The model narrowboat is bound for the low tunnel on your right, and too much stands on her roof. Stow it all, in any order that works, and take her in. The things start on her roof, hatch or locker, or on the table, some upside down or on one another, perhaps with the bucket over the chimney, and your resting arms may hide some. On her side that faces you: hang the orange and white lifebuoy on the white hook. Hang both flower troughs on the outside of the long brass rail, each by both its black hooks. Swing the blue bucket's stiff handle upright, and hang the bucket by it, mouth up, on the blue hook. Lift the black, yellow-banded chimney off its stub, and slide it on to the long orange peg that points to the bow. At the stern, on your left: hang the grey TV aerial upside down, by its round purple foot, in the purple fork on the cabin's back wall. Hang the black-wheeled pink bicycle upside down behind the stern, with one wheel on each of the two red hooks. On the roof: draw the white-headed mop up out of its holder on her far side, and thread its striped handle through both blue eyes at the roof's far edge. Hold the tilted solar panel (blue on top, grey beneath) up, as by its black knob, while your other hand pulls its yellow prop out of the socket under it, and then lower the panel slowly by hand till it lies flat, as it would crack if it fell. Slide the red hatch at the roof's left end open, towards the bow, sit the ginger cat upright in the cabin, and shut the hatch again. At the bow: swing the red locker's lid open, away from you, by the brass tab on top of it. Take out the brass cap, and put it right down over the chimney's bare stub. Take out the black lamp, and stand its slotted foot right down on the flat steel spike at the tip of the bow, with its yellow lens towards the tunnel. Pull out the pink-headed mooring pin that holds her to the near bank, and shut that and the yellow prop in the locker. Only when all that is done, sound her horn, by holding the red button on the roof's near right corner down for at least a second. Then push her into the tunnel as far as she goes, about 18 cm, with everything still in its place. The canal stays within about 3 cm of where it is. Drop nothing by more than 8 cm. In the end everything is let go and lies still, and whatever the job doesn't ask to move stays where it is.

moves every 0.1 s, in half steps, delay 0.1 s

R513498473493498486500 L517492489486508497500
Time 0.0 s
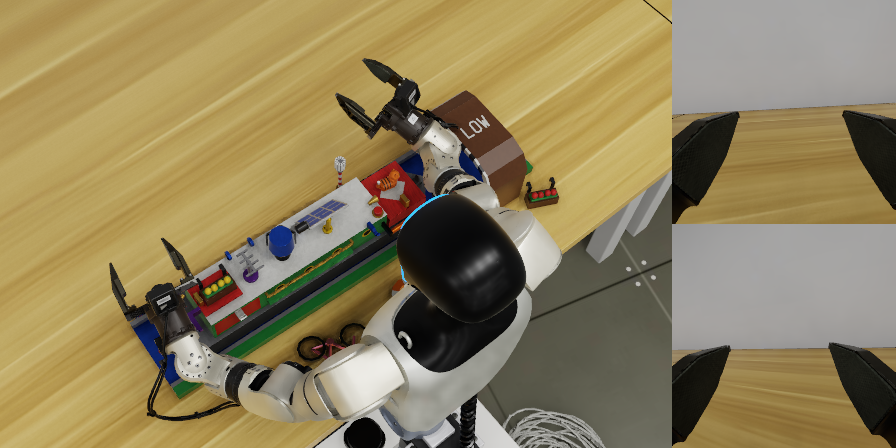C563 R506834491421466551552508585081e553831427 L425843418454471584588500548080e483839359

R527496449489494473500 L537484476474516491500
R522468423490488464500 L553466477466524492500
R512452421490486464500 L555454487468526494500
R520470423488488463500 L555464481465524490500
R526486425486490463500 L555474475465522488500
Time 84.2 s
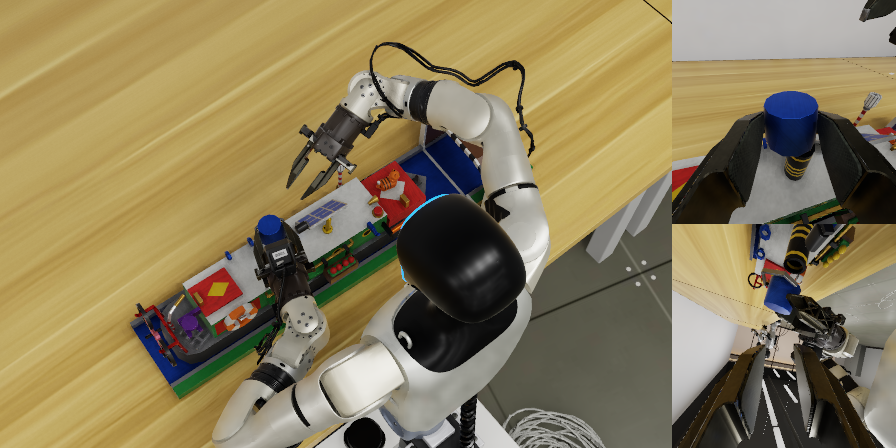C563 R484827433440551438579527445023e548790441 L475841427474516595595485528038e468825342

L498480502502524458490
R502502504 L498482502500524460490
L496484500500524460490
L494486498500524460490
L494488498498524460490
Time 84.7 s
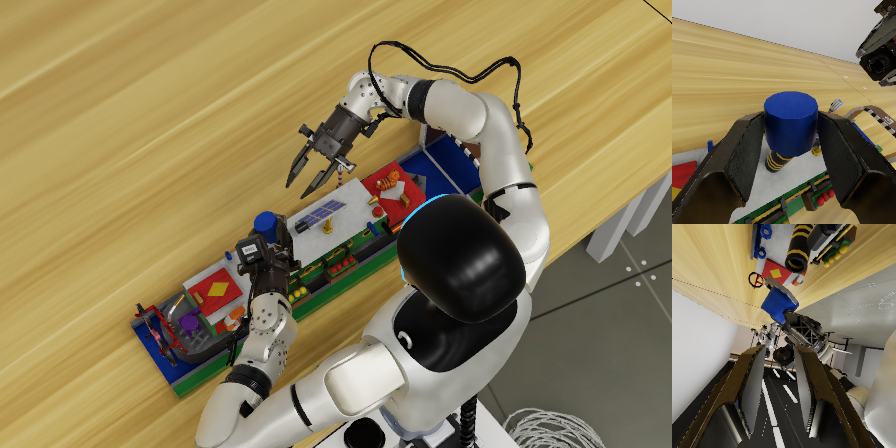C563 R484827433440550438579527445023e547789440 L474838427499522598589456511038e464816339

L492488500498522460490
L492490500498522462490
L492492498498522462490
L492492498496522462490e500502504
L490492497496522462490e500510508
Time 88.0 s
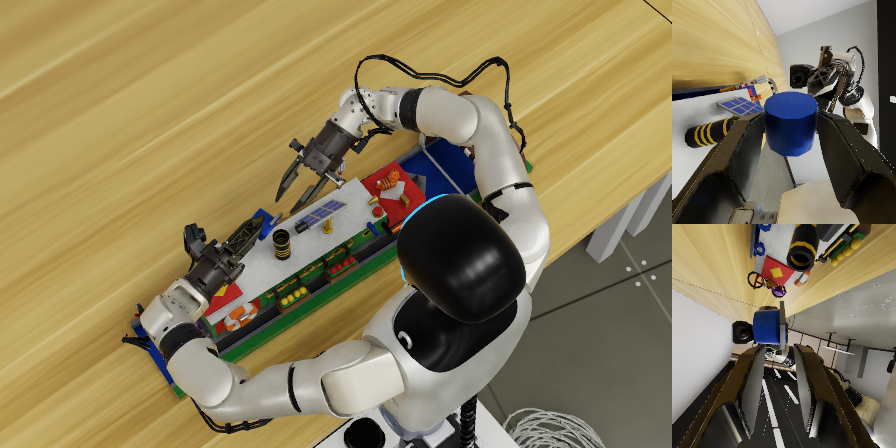C563 R480830429439550439578528444023e544790439 L473834426563500578521403484038e462817356

R493516490
R493516490
R494514492e488498495
R498512496e490496497
R500506500
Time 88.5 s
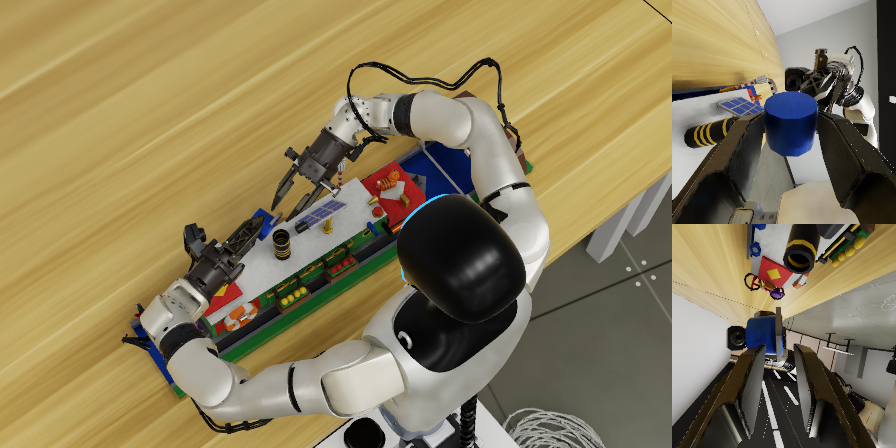C563 R479832427440551439579527445023e543790439 L473834426563500578520403484038e462817356

R500502504
hold
R500500502500502500478
R500502502500502500478
R500502500500502500492
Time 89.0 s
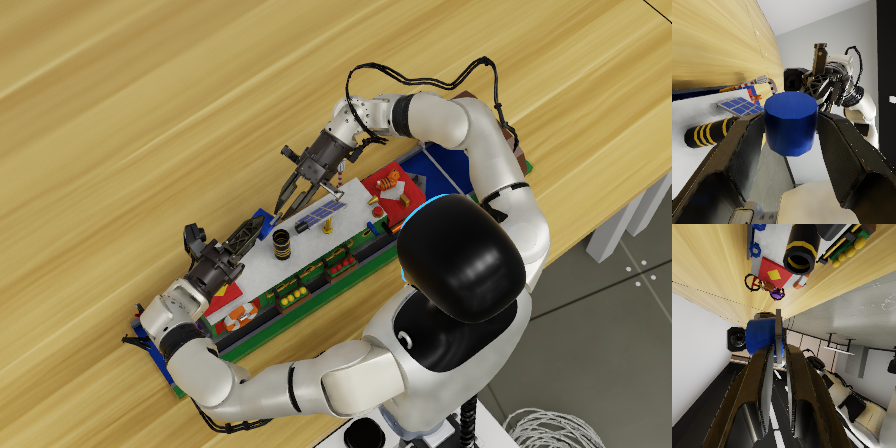C563 R478833427439551439578527444004e542790439 L473834426563500578520403484038e462817356

hold
hold
hold
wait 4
R504500498496514502497 L500500498504484496490
R506502496492530506497 L498500496506470494490
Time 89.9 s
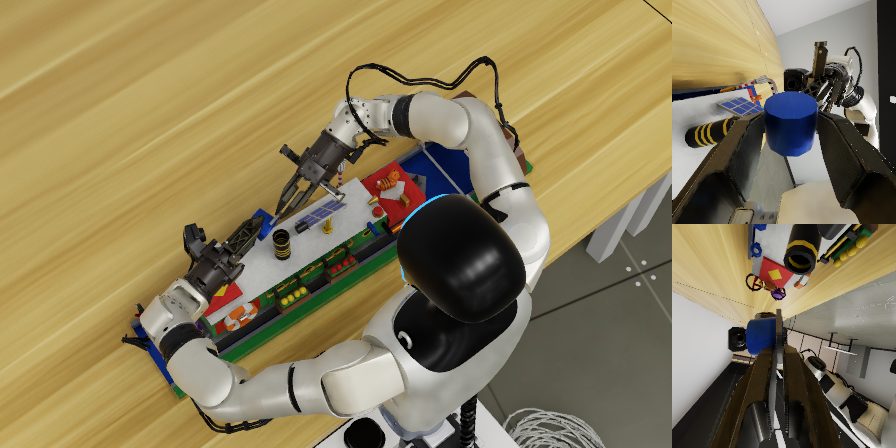C563 R479833427437550441577527442004e544789439 L473834426561499579520403484038e464820354

R506502492490540509497 L496496496510460493490
R504500492491544511497 L492492498510458495490
R502500492491542511497 L490490499510456495490
R502498492491542511497 L490490497510456497490
R501496490491542511497 L490490495510458497490
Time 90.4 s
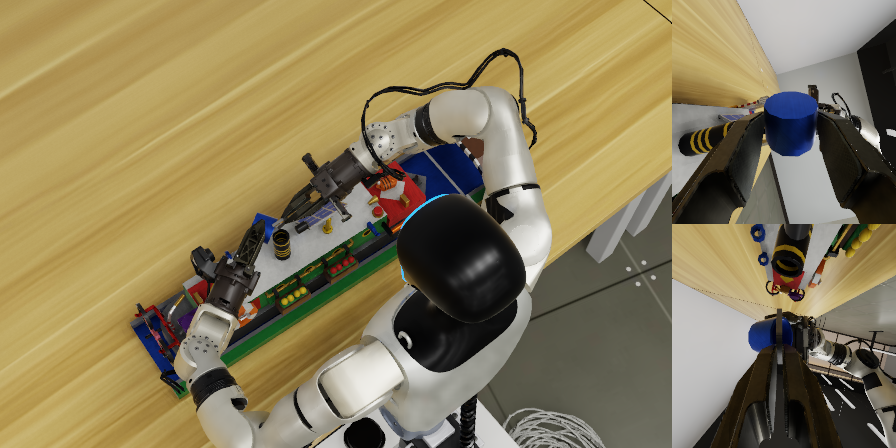C563 R480834426419543461553526419004e550784440 L472835425532491594518403484038e474831342

R501498488491542511497 L494490494510458495490
R503500488490542509497e518510507 L494494494510458495490e583550484
R503502488490540509497e514518507 L496496494510456495490e594550493
R501502486490540509497 L496496492508458498490
R501504484490540509497 L495496490506456500490
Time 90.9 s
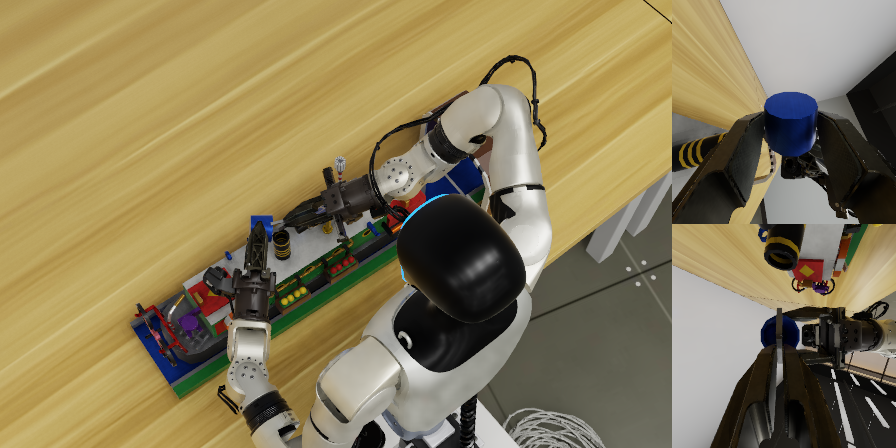C563 R480833424407534488521523405004e553785441 L471834424499482598516403483038e490841338

R503504488494526504497 L500498494504472502490
R504504492496510500497 L502498496502486504490
R504506496
R502506496
R504506496
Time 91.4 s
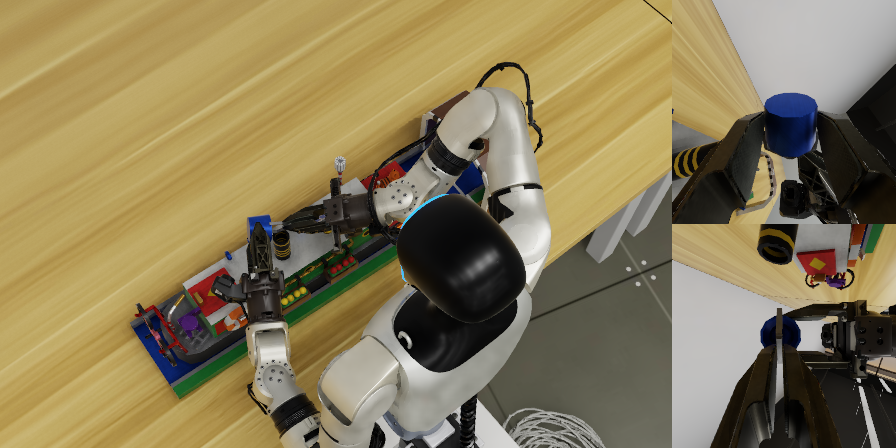C563 R480833424405531498509522403004e552787441 L471834424488480597518403483037e497843337

R504508496
R504506496
R502504496
R502504498
R502504498
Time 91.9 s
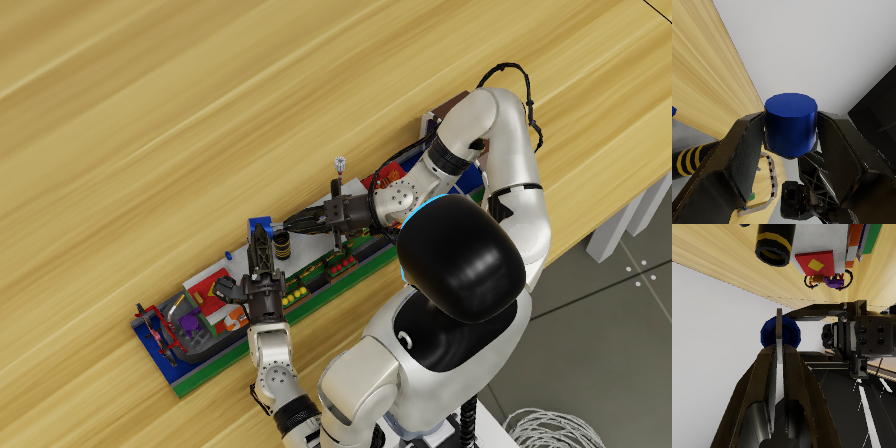C563 R480833423405532498509521403004e552787441 L471834423487481597519403483037e498843337

hold
hold
hold
L500498500500500500515
L500500500500500500515
L502502500498502500510
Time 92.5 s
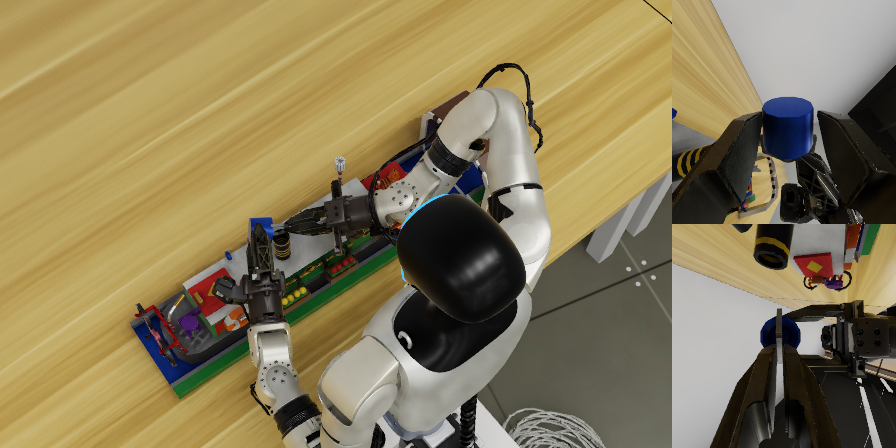C563 R481834423406533498509521403004e552787441 L470834423486480597520403483046e498843337

R496494500 L502506502
R496494500 L502506502
R496494500 L502506502
R496494500 L502506500
R498494500 L500504500
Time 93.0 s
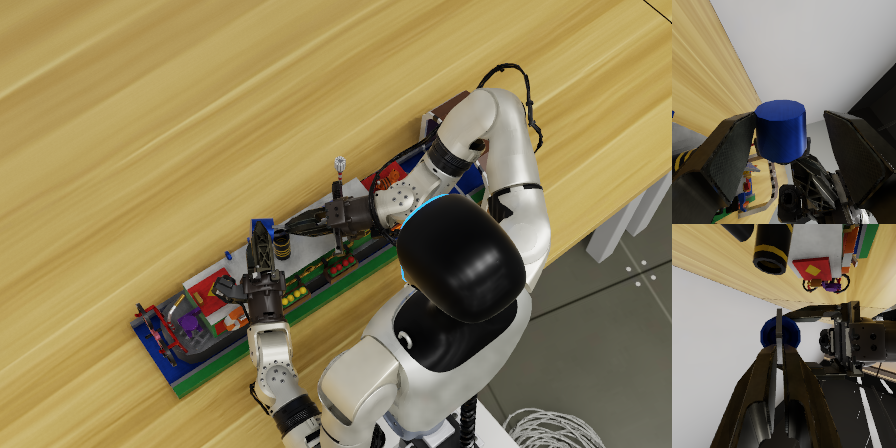C563 R481835423406533497510521403004e552787441 L471834423487480597520404483052e498843337

R498494500
R498496500 L503508474
L505512448
R526506499505500486497 L501510448494502504500
R554516495511498471497 L496502466489502511500
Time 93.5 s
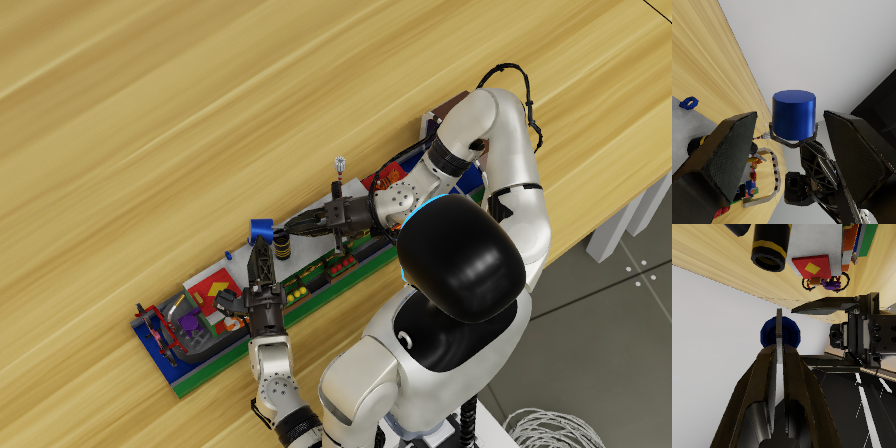C563 R481833423406533498510522403004e553785440 L471837417487484598520403486052e498842332

R578532492512498457497 L487502487479504517500e487492489
R583542488512498453497 L484506497471502522500
R583544486511498451497e542476492 L480508503465504526500
R583546486510496451497e542484494 L478510505463504528500
R579540482510494453497 L476510507463504526500
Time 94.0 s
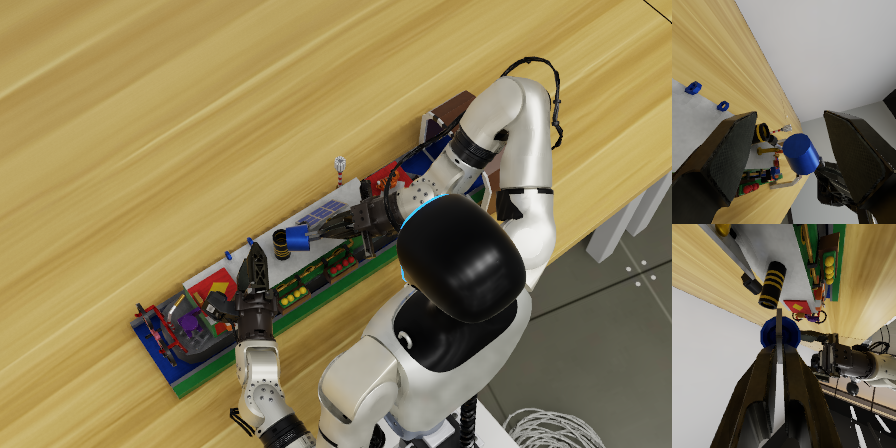C563 R497839422420560502518527405004e559776438 L467839416492504600536407507052e493839330

R575538476510492453497 L478510509465502524500
R573542476508494454497 L476510507465502524500e463490520
R573546476508494452497e488494497 L476512507463504524500
R567546475506494452497e476500499 L476514503463504526500
R559540471506492454497 L472518501461502526500
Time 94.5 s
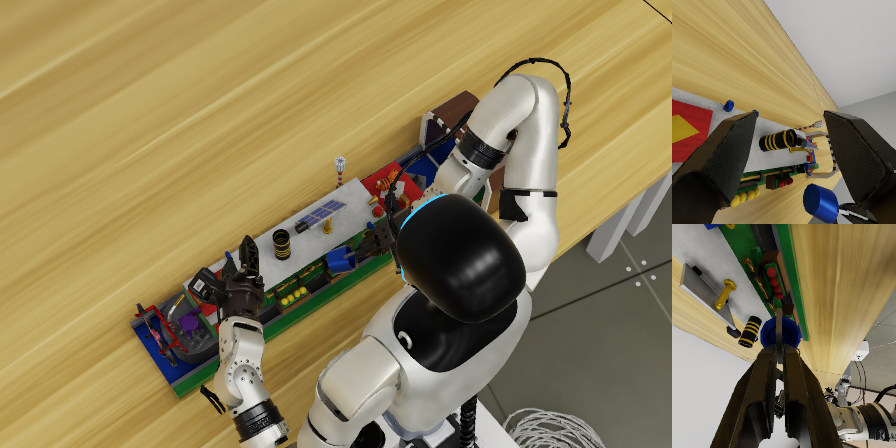C563 R511846417444583502533525409004e558772436 L463840418492530595554421529052e482836334

R551536477508492454497 L474520501461502524468
R545534486508496456497 L474520501461502522468
R536532498510498457497 L474522497461502522482e470484532
R526528507512500457497 L472524495463502524500e474486533
R519524517514500457497 L472524491463502524500
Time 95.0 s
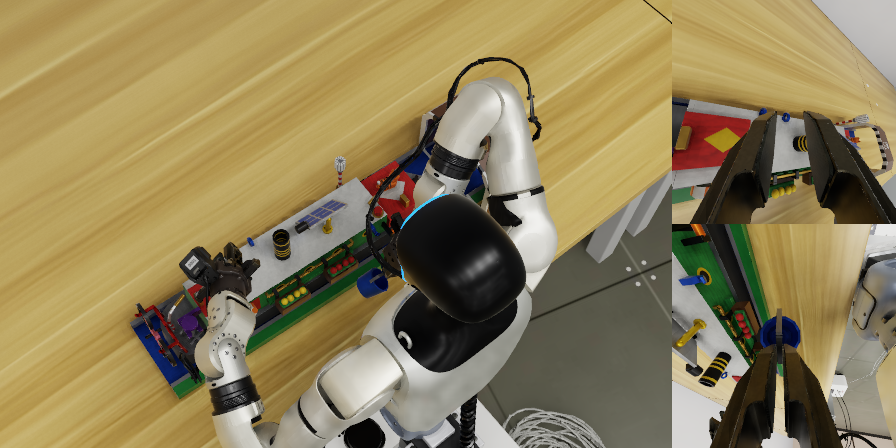C563 R519853413473596506547518414004e545771432 L458844419488553584568444546020e473831340

R513524523514502457497e445508477 L467526488461502526500
R508522532516502459497e449516477 L467526486461502526500
R504518536518502459497 L469526486463502524500
R500516542520502459497 L471526481465502522500
R496514546522504461497 L471526475465502522500e491494524
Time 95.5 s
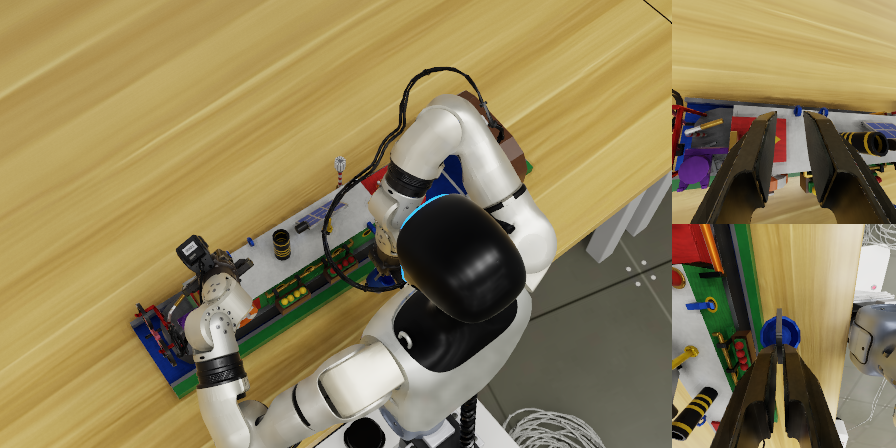C563 R519857417503598517554513417004e531773424 L452850417478571567579473555020e468827345

R497514552522504461497 L472528465467500522500e499500514
R499512554522504459497 L472526459471500522500
R497510556524502461497 L472520457479498521500
R495508554524502467497 L480520461483498515500
R496504548521504475497 L485514473491500513500
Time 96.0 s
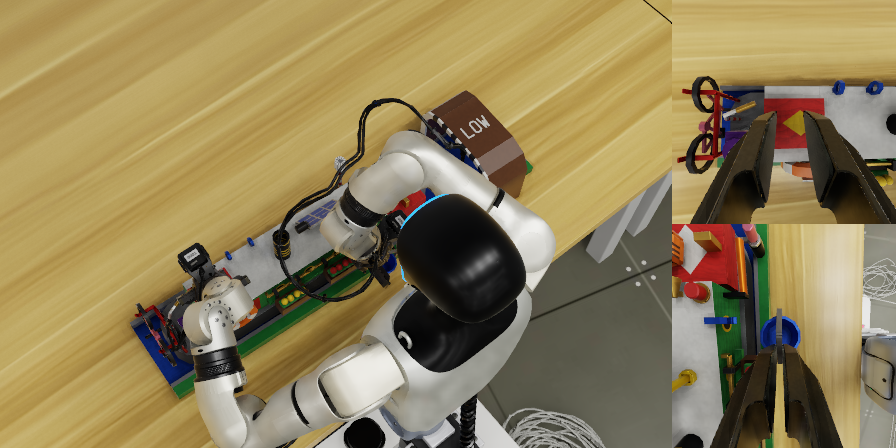C563 R518861424528592529558508419004e521780416 L450856410472580553582492556020e468826346

R500498538513504487497 L485512483495498510500
R503494528510504493497 L485512489496498508500
R507496520506502498497 L486506495498498506500
R505496516506502498497e503506510 L488506501e508514508
R507498514506502498497 L488510501e510516507
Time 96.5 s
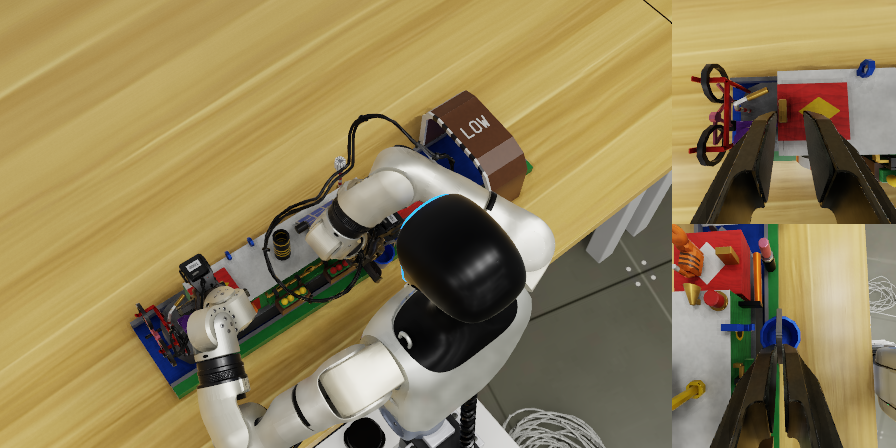C563 R517862427535588533558507419004e519784414 L449859407468581549583498556020e468827344

R505498512 L484508499
R501496512 L482510495498494504500
R502498508 L486514497
R502498506 L486516499
L492512498
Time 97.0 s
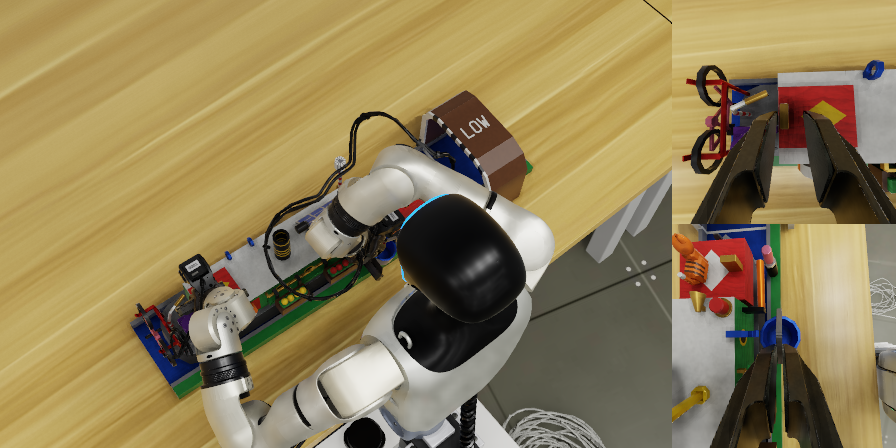C563 R517861429536587535558508419004e519785415 L448862408468581549583499556020e470829346

L488502499
L490498499
L490498499
L490498499
L490498499
L492498498
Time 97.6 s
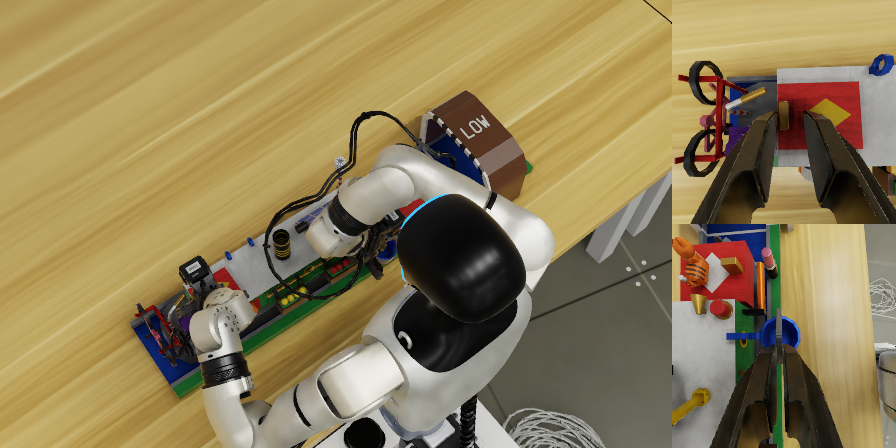C563 R517861429536587535558508419004e519785415 L448862408467581548582499557020e470829346

L494498498
L496498500
hold
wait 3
R494502508492500496497
R491502516484500495497
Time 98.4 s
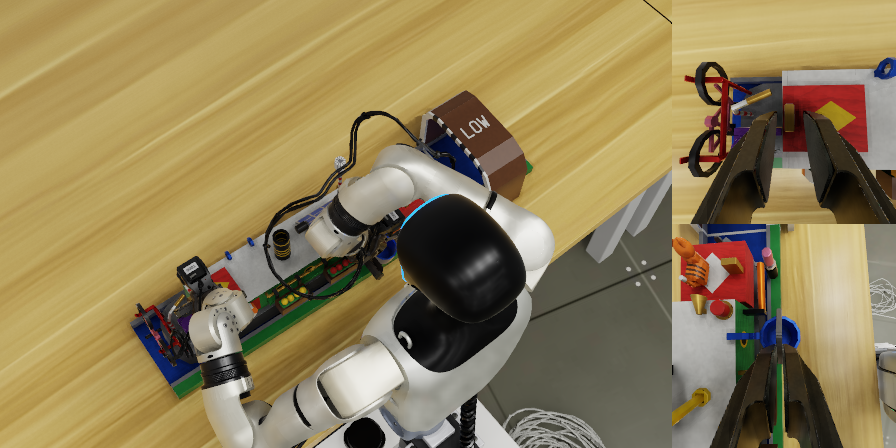C563 R517861429536587534558508419004e519785415 L447862407466581548582500557020e470829346

R483500525488500497497
R483498525
R485500521
R489500517
R492500508
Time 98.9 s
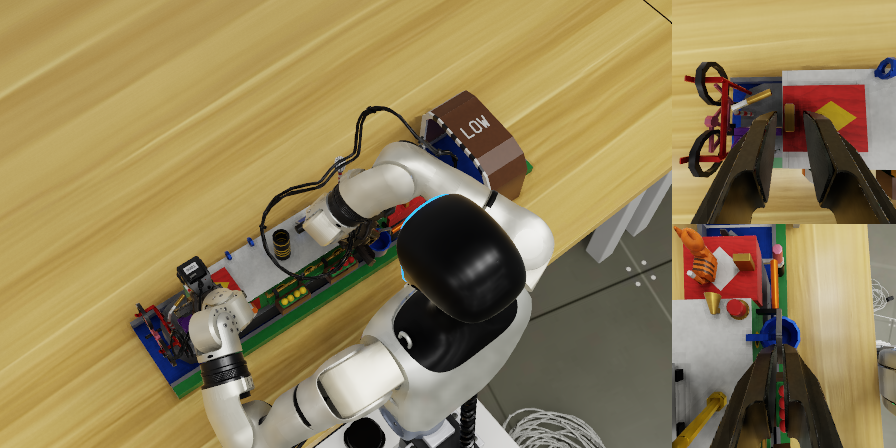C563 R515862434538588528557501418004e520786417 L447862407466581548582500557020e470829346

R496500504
R498506500
R498512500
R498516502
R496512502
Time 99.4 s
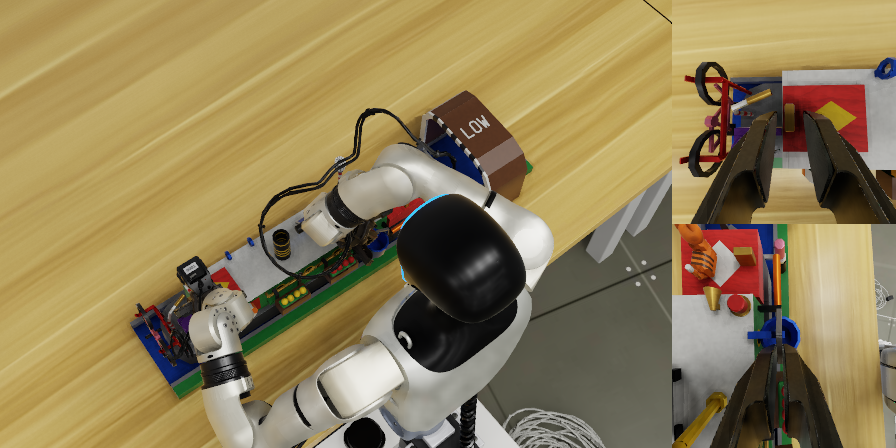C563 R514863433538588527557501418004e519788417 L447862407466581548582500557020e470829346

R496506502
Re502506506
Re502504508
hold
hold
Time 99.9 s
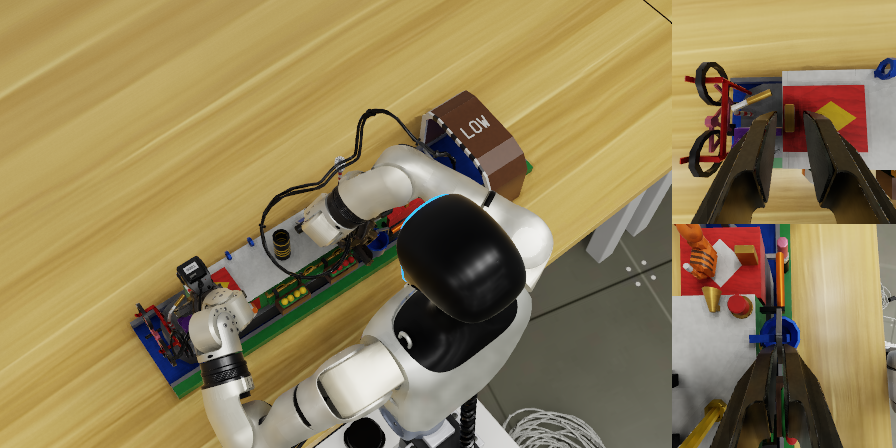C563 R514864434538588529558502418004e520789418 L447862407466581548582500557020e470829346

hold
hold
R498498498500500500514 L519500511
R500498500500500500512 L537500524
R500500502500500500508 L552500533
L558500537
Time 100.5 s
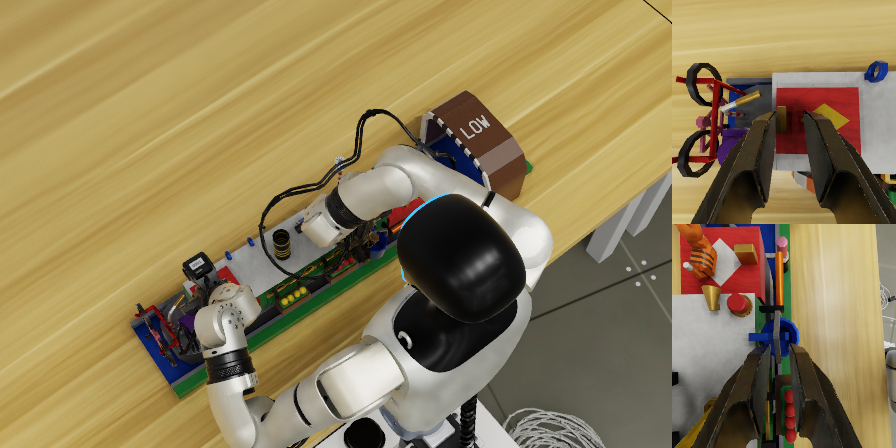C563 R514864434538588529558502418015e519789417 L451862411465581548581501559020e472831349

R492478492500502500500 L554500533
R485458485498504500500 L550500529
R485460483492516502500 L541500522
R493478484486526505500 L535500518
R495488488486534507500 L523500511
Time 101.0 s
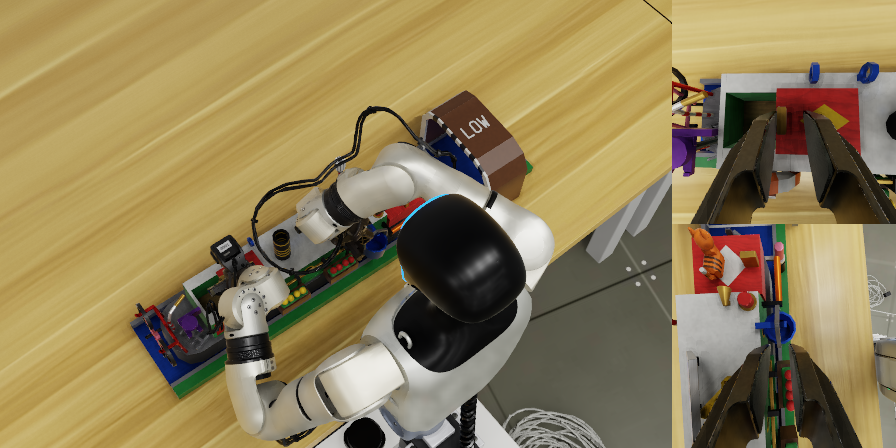C563 R512858432539589523552500414015e520785417 L459862417465580548581501559020e475834355

R495490488484538507500 L516500507
R495492488482540507500 L514478499
R497494490482540509500 L516458493
R498494492482542507500 L503444482502506496500
R497496490482542507500 L487450473506506502500
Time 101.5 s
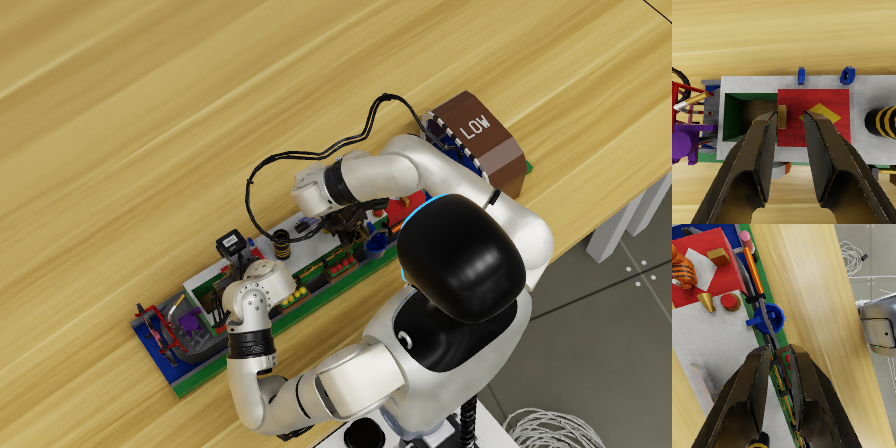C563 R511856431537593503528492404015e521785420 L460858416465580548581500559020e474834356

R498498494488528505500 L489470481506504502500
R500498498494514502500 L502488494e483482479
L506500500e485484487
L510504499
L512502503
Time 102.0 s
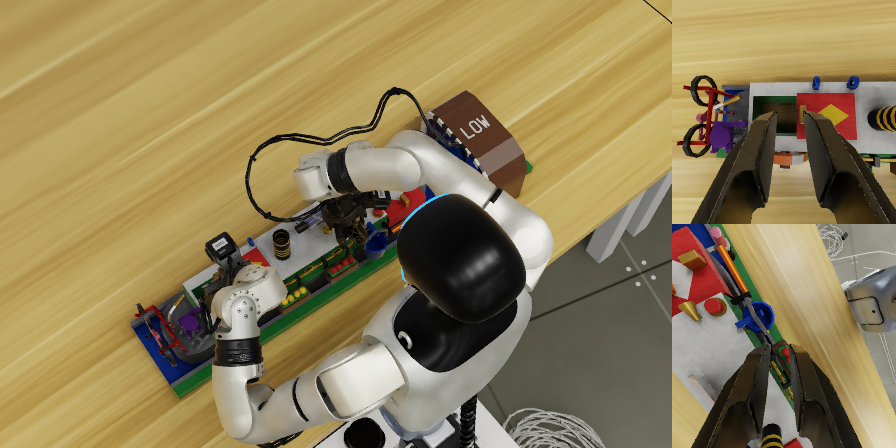C563 R510855430534594492515486402015e522786422 L458853413464579550581500558020e470830352

L506500500
L504502500
hold
hold
hold
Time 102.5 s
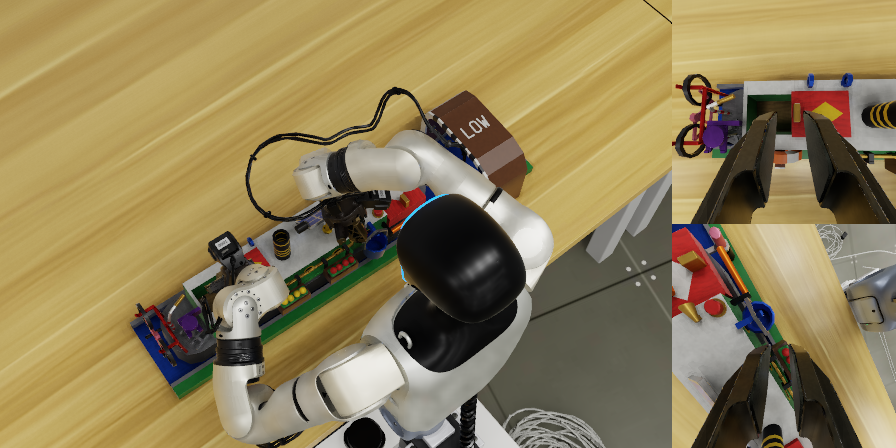C563 R510855430534594492514486402015e523786422 L459853413465579551582500557020e470830351

R500500498494514502500 L479488485502502502500
R500500498494514502500 L477488485
R498500498498508502500 L485492489
hold
hold
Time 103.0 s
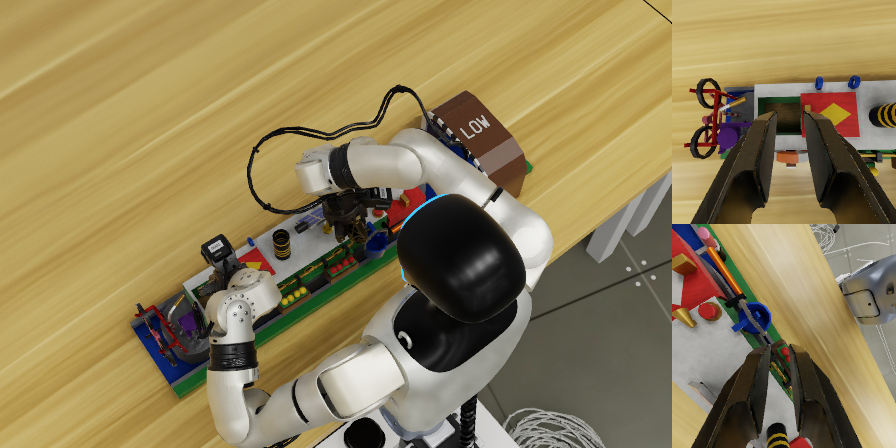C563 R510855430533594487508484402015e523786423 L456851412465578552583500556020e469828350

hold
hold
hold
hold
R498498496494510502500 L484494491
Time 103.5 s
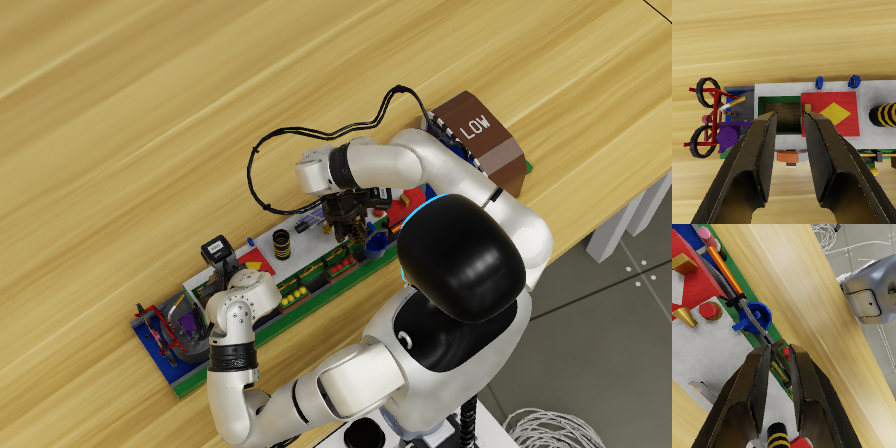C563 R510855429533594488508484402015e523786423 L456851411465578552582500557020e469828349

R498498498494510502500 L486494491
R498498498496508502500 L490496495e491486488
hold
hold
hold
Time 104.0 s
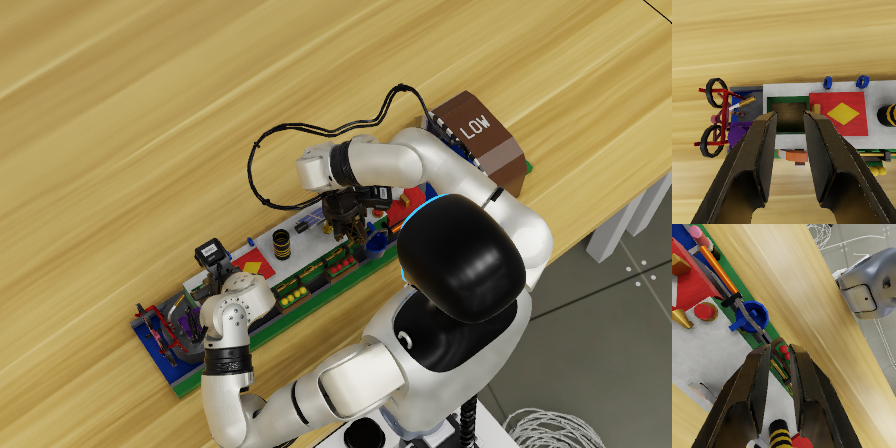C563 R510855429531594484504482402015e523787423 L454851410464578552582500557020e468826347

hold
R500500500496510502500 L494492498502500500500
R500500500496510502500 L494494498
R500500500498506502500 L494494498
hold
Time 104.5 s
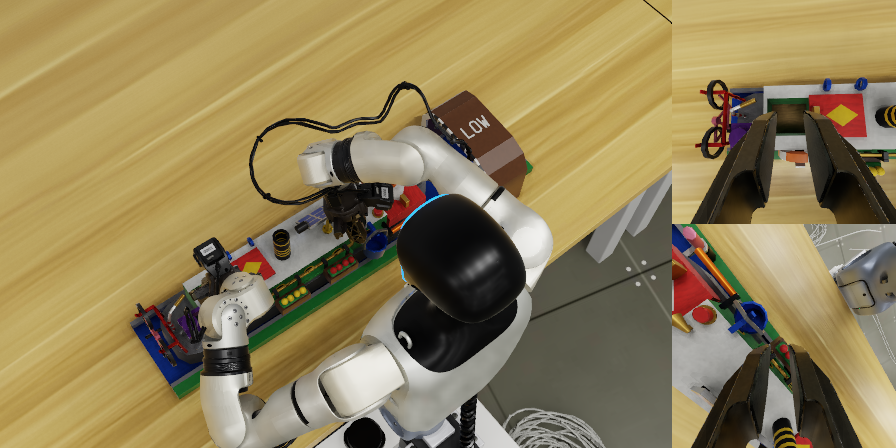C563 R510855429530594482500481402015e524787424 L454850410465577553583499556020e467826347

hold
hold
hold
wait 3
R498498498492514502500 L502500500500512500516
R496496494486528505500 L504500500502522502516
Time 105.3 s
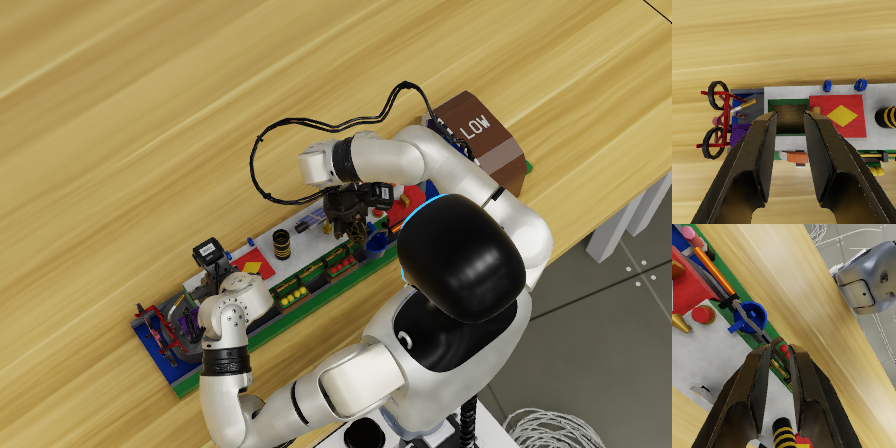C563 R510855429529594481499480402015e525787425 L454850410466577553583499555024e467825346

R494496494482540507500 L502500500502528504508
R494496494482542509500 L500500498504530504500
R492494492482542509500 L502498500504530504500
R491494490482540509500 L500496498504530506500
R491494488482540509500 L500496500504530506500
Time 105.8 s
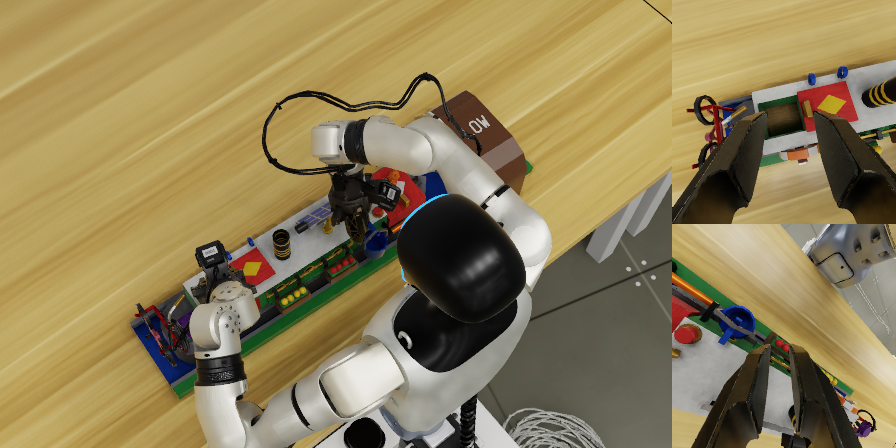C563 R509854428516591463473468409015e528788429 L455850411479576562594497535035e467824343

R491494488480540509500 L498498498502530506500
R487494487478540509500 L500498500504530506500e491468476
R487494487480540507500 L502500502504530504500e491466474
R485492487480540507529 L506500504504530504500
R487492485478540507529 L506500506506530502500
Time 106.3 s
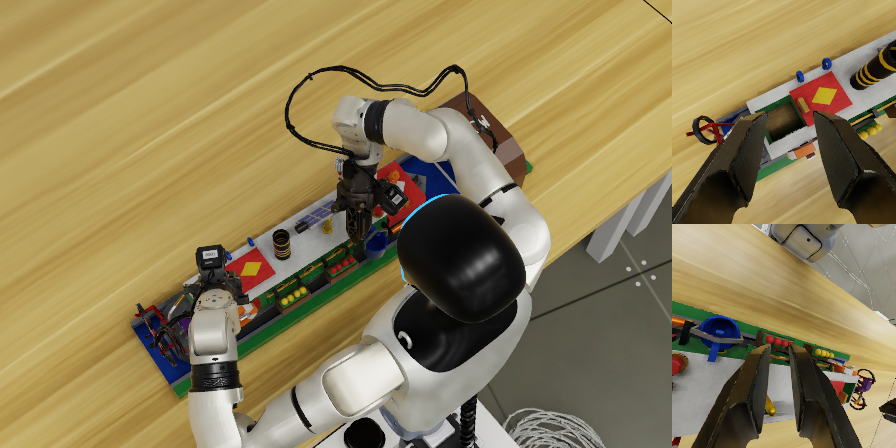C563 R508853427495585447447453429027e535789435 L457849410495573568600498509035e465818338

R489494485478540507517 L500500504506530504500
R487494485478540507500 L500500502504530504500
R485494483478540507500 L500500500504530504500
R485494485476540505500 L500498502504530504500
R485492485476540505500 L496498502504520506500
